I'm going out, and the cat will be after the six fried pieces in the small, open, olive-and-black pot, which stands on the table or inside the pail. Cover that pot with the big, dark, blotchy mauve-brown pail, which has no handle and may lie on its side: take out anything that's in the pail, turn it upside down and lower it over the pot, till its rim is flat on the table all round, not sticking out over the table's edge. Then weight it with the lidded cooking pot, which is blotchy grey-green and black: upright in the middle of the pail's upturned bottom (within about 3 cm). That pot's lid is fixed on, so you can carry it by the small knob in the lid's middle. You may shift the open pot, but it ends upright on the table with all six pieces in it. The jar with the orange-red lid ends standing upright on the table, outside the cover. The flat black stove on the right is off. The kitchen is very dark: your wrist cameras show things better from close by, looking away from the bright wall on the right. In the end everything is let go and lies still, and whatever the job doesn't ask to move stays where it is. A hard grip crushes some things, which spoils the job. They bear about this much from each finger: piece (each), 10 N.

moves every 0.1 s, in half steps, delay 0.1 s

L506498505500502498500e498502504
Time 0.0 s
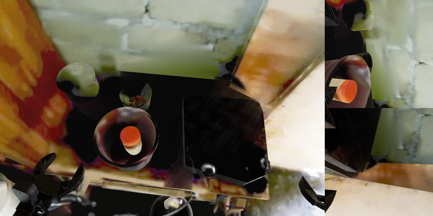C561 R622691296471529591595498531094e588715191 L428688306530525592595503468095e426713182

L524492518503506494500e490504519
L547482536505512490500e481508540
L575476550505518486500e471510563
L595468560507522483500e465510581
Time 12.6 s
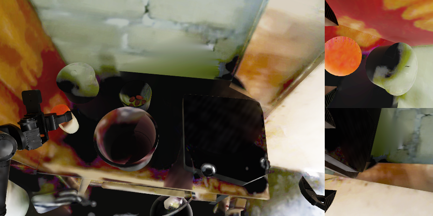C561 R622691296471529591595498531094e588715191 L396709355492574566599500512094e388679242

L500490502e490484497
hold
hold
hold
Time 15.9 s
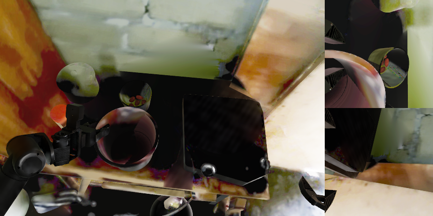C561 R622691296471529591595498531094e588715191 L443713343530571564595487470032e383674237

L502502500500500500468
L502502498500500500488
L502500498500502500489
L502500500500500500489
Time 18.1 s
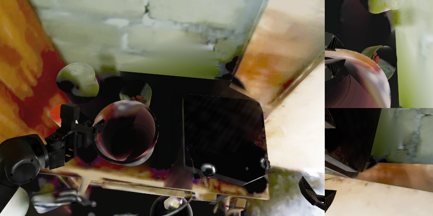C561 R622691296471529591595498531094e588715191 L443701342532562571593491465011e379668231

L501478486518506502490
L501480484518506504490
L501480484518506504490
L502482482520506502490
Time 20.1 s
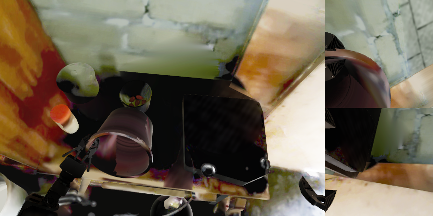C561 R622691296471529591595498531094e588715191 L444694324555474579578549461011e396699197

L499526492520506500490
L499526492520506502490
L497528492520504502490
L499526492520504500490
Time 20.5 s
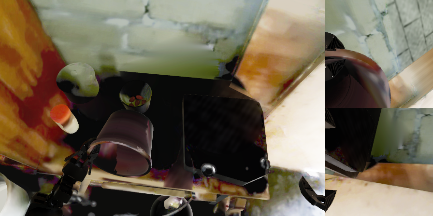C561 R622691296471529591595498531094e588715191 L444699321559463572576555466011e403706204

L499526492520506500490
L500522498512502501490
L498520504
L500508500500500500532
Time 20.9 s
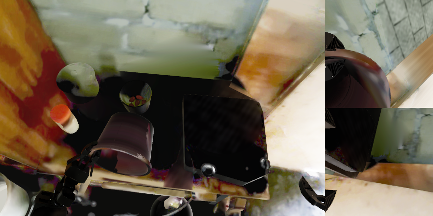C561 R622691296471529591595498531094e588715191 L443703320560456567575558470011e407710211

L502506502498500500532
L502506500498502500527
L502504498500502500510
hold
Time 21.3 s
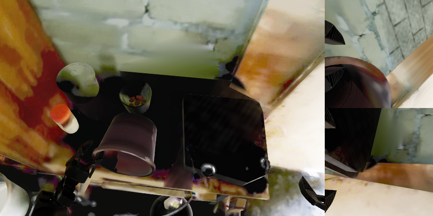C561 R622691296471529591595498531094e588715191 L443704321560456567575558470041e408710212

hold
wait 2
L497502490
L490502479
L486502473
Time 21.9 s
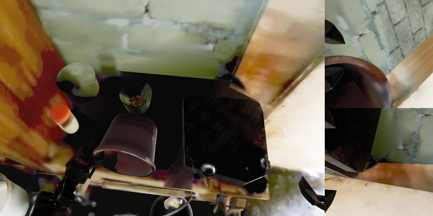C561 R622691296471529591595498531094e588715191 L443704319561457566575558469041e407710211

L486500473
L491498483
L491496485
L491492483
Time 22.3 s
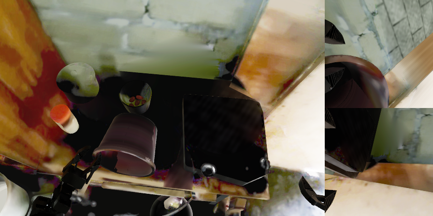C561 R622691296471529591595498531094e588715191 L441704315561457567575558469041e406709208

L491492483
L493494491
L495496492
L495494490
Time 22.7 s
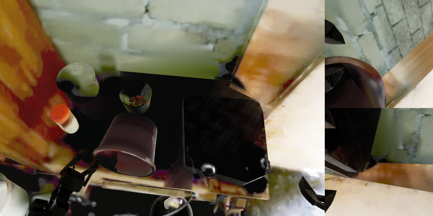C561 R622691296471529591595498531094e588715191 L440704313561457567575558469041e405708205

L493492491
L491490491
L493492491
L496496494
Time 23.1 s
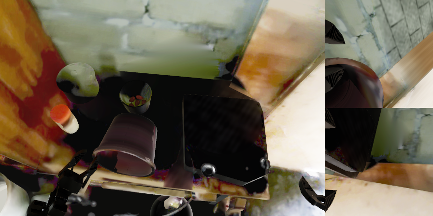C561 R622691296471529591595498531094e588715191 L439702311561457566575558469041e404707204

L498498498
L496498498
L496498498
hold
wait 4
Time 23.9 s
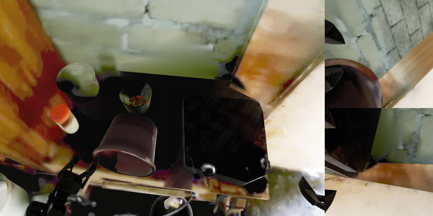C561 R622691296471529591595498531094e588715192 L439702310561457567575558469041e403706203

R496500504e500500502
R483504515500494504500e501502512
R465506533503488508500e500504524
R448508551503482512500e501504536
R427510566501476514500e502504548
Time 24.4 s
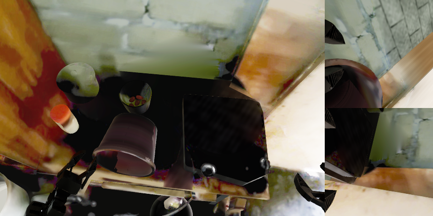C561 R616693302463527589592502538094e588716196 L439702310561457567575558469041e403706203

R408510576501472514500e501504558
R389508582501468516500e497502564
R371504583501462514500e498500572
R356502582499458512500e499496580
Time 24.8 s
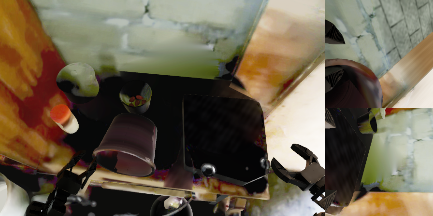C561 R594694318441521578581511558094e588716209 L439702310561457567575558469041e403706203

R340502578497456510500e497490585
R329502569495454506500e495486585
R322502553494452503500e493480585
R321506539494452497500e493476585
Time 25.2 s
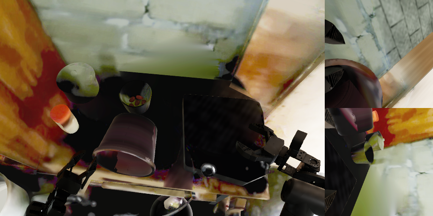C561 R560695332418520554557518580094e587713225 L439702310561457566575558469041e403706203

R323514525491452493500e493470583
R332522510491454487500e493466581
R347532499491456483500e492462575
R365540489488460479500e492460571
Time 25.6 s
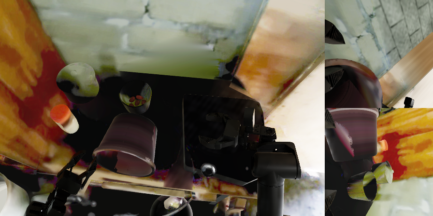C561 R525699335407530523530520593094e585707241 L439702310561457566575558469041e403706203

R386550482488464475500e491458565
R408556478490468473500e493458557
R430562480491472471500e494458551
R450564480493476470500e496460547
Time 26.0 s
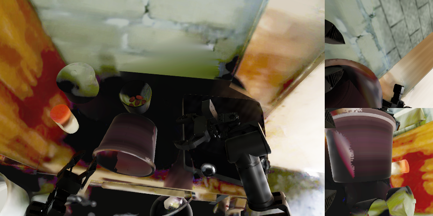C561 R505711331412547499512524596094e584699253 L439702310561457566575558469041e403706203

R470562482493480470500e495462539
R485556487494486472500e497466532
R495548492496490476500e498470528
R504540496496492480500e498476520
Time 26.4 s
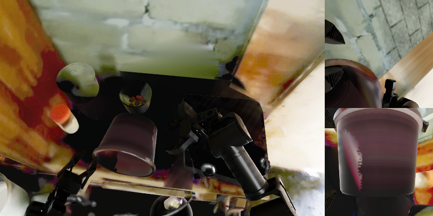C561 R501722327423563487505526596094e583692260 L439702310561457566575558469041e403706203

R506530497497494484500e497482516
R504516500499496492500e499488510
R502506500e500496504
hold
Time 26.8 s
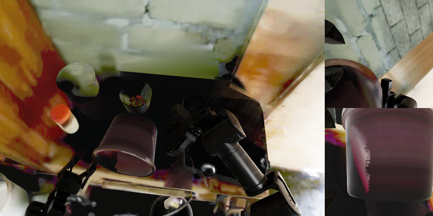C561 R502726327428568484504527596094e583690262 L439702310561457566575558469041e403706203

hold
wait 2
L492498499491502513500
L482496496482506526500
L475492494479508532517
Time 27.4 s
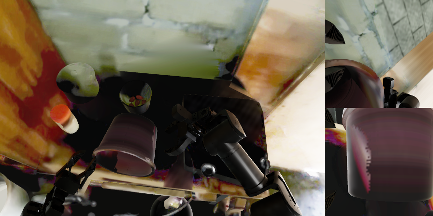C561 R502726327428568484504527596094e583690262 L436701310565466568569563465041e397700201

L481498494477510532517
L483500493476510530513
L484502497476508530505
L486504501477508532500
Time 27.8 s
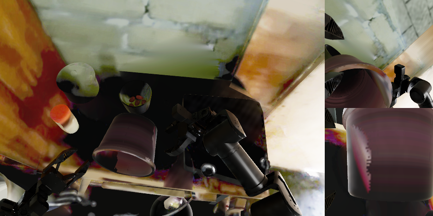C561 R502726327428568484504527596094e583690262 L432701310574493567552569450057e384682197

L488504503477508532500
L489504507476508530500
L489504511478506530500
L491506515478506530500
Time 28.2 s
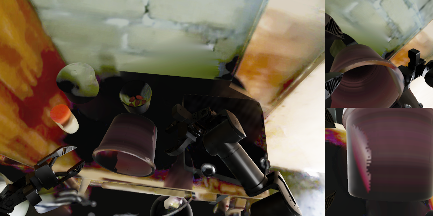C561 R502726327428568484504527596094e583690262 L430702312576522562533569435058e378669198

L493506517478508530500
L496506518478508530500
L496506520478506530500
L498508522478506528500
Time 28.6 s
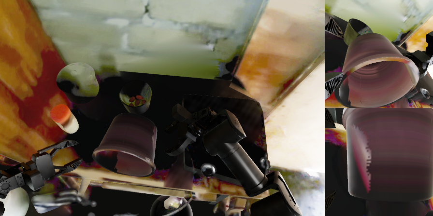C561 R502726327428568484504527596094e583690262 L428704316571548552515562423058e375662203

L500508524480508528500
L500512524480508528500
L500510524480506528500
L500512524480506526500
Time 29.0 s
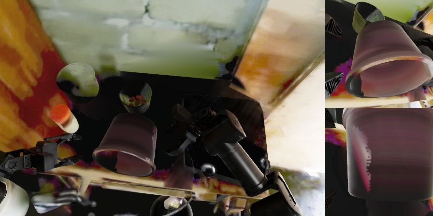C561 R502726327428568484504527596094e583690262 L428708320561569539499550413058e374655213

L502510524482506526500
L500514524484506525500
L502514524484506523500
L500516522484504523500
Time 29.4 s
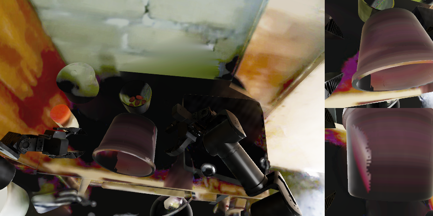C561 R502726327428568484504527596094e583690262 L430710325549583526487537408058e375647227

L502516522484504521500
L504518520484504519500
L502520520484504521500
L502522518486504521500
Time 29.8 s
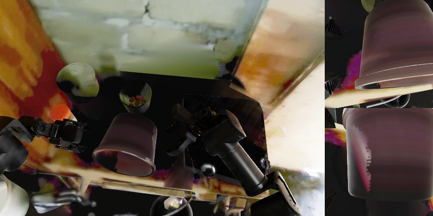C561 R502726327428568484504527596094e583690262 L431713328539591516480526405058e379640238

L502520520486504519500
L502520518485502517500
L502520520487502517500
L502520518487502517500
